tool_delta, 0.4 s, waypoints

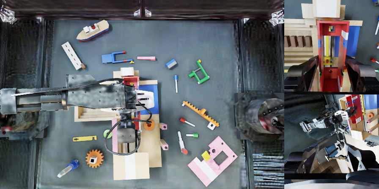R 235 230 57, -87 46 -16, 49 81 -32, 59. L -36 566 46, 5 100 1, 100 -5 7, 54. Camera 699, 0 99 12, 100 0 0

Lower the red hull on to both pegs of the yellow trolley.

R500500500500500500501 L503492527505500499459
